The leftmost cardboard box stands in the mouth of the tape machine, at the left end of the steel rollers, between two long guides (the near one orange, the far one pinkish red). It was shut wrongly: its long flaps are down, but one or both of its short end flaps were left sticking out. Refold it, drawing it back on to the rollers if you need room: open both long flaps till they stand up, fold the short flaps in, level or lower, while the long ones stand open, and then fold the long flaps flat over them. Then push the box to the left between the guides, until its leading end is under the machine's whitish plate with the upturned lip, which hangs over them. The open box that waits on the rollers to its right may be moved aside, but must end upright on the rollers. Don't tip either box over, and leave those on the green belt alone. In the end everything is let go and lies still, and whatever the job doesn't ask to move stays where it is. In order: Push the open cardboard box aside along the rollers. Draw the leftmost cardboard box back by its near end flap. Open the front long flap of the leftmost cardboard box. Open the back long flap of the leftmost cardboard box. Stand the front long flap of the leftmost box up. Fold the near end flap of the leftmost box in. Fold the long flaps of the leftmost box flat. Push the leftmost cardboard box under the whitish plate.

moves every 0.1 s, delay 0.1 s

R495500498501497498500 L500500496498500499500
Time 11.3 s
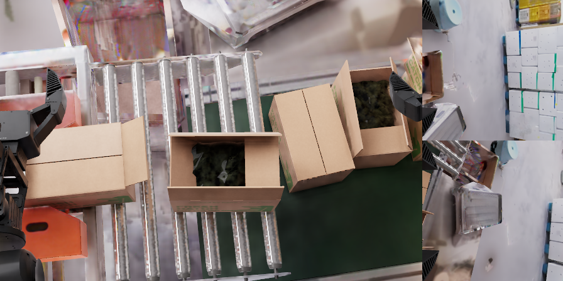C574 R572694333464557574590499544094e582691217 L430697334496527596600502504095e444692192

R491501497502493497500 L501501492495500498500
R484502494502488494495 L501500486492500497490e485497499
R480503492503486492495e529494489 L501500481489500497490e481496501
R471503490504480490491e536492488 L500499479487500498484
R468504487505476487492 L501498479488500496488
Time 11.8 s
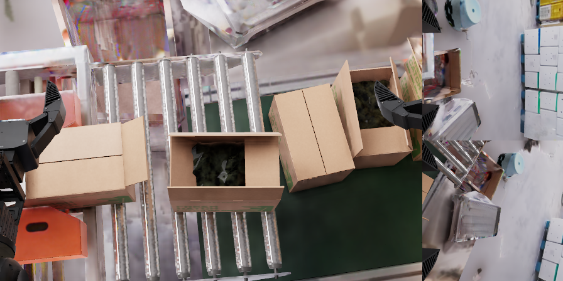C574 R564694331455557569579488560091e589689215 L431700327498542591600497504086e440691193

R462505485506473486489 L501497479488499496486
R459507484506471485492 L500499479487499496490e496497518
R458507484506470484488 L501498480488500496486e497496522
R459506485506470485491 L497500479487499497490
R459505486507470485488 L501501480487499495486
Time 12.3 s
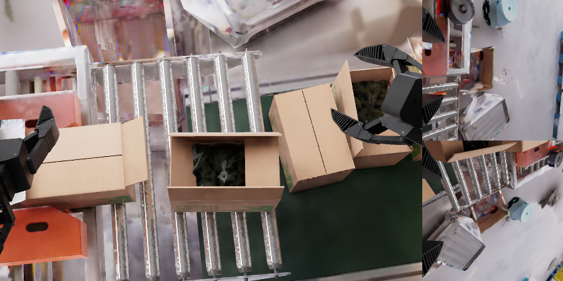C574 R544695323440563549533463587076e604683217 L433701316502563578599490505066e438690200

R459506486507471485492 L495506475484499495490e453481510
R460506486507471484489 L495509472482499495487e456481510
R461506487507471484492 L494511471481499495491e458480508
R461506487507471485489 L493511477483499495491e462480505
R460507487507470485492 L494513485486499496495e467482502
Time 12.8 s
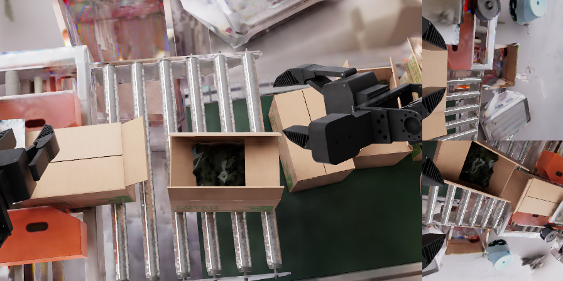C574 R521698314440576523467450580060e609675235 L435704306508578562598483508048e424684203

R460509488507470485488 L495510495493499499500
R460510488507471485491 L500504499
R460512488507471485488 Le485492494
R460513488508470485492 Le480489492
R464514490507472485490 L498501498
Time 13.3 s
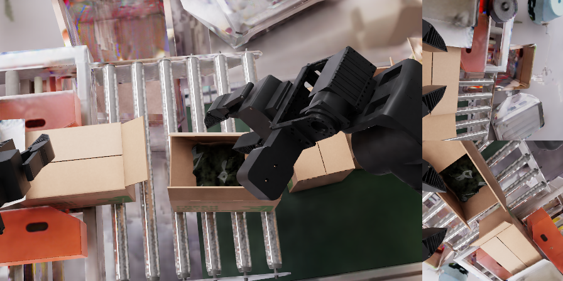C574 R502704307453588506423456546045e598670254 L434706305509582557598482510045e415679203

R468515491506474486493
R475515494505479489492e471483527 Le483488493
R481515495504483491495e477483522 Le479486492
R488512497503488493495
R490509497502491495500 L502501499
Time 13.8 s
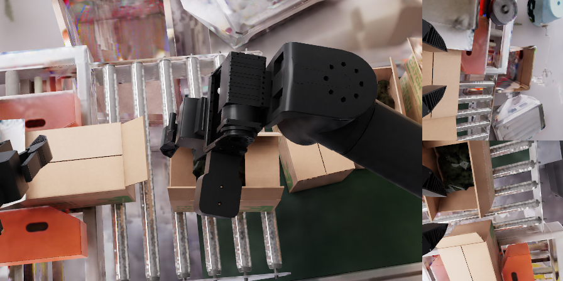C574 R489711302471596500404471507035e583663267 L433706305508582557598483510045e410675201

R496505499502496498500
R499502500 Le490492496
Le491493497
hold
hold
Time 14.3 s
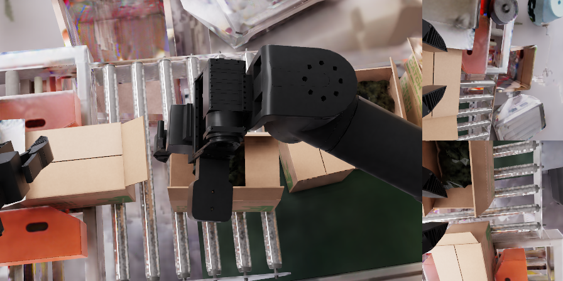C574 R487713302474596500404474501033e579662269 L434707304508582557598483510045e408674200

hold
hold
hold
hold
hold
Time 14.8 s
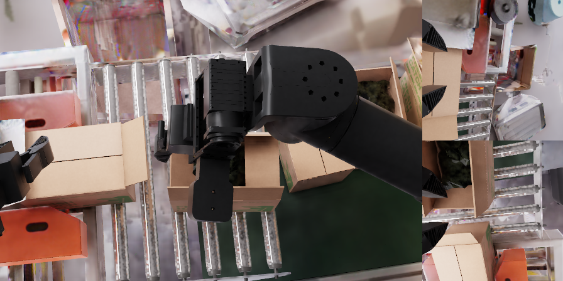C574 R487713302474596500404474501033e579663269 L434707305509582557598483510045e407674200

R498512499
R495525499
R495534497
R496535497
R498523498
R498518498
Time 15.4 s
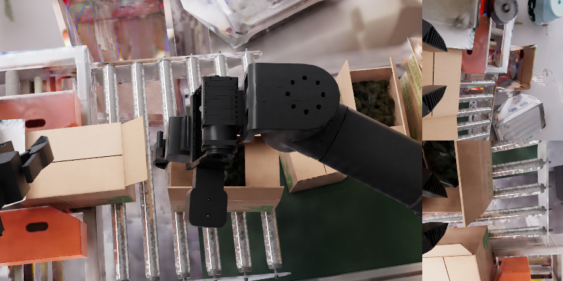C574 R486726302474596501404474501033e578665267 L434707305509582557598483510045e407674200

R496520499
R499518498
R500511498e498497503
R504504500e503496503
R511501501
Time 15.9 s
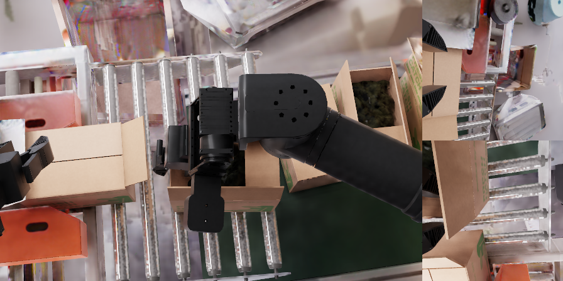C574 R486734301474596501404474501033e577665266 L434707305509582557598483510045e407674200

R514500501
R517500501
R520501502
R520501503
R518502502
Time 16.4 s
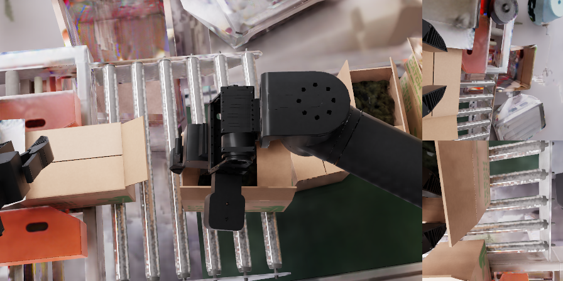C574 R493733302473596500404473500033e583665266 L434707305509582557598483510045e407674200

R516502502
R508493501
R502485501
R496473501500499502500
R494464501500498505500
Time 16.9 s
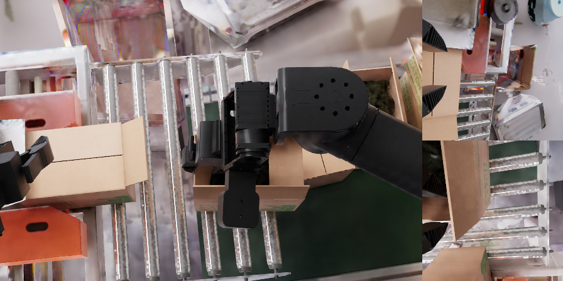C574 R496728302473596499404473500033e586663266 L434707305509582557598483510045e407674200

R482466502500497509505
R470471502500496513505
R466483504500496513508
R471493507500497511506
R477497507500498508500
